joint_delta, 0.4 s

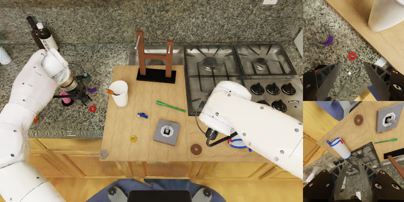R joints 88 -53 -55 -123 27 -5 73, 375 -214 243, 43 -25 -87, 54 84 3, 30. L joints -19 -43 24 -58 -36 50 -74, 545 334 72, 13 -15 -98, -71 -70 1, 53. Camera -3 -2 877, 57 4 -82, 3 -100 -3

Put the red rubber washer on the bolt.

R516481480500511492480501 L511486509521499499502501
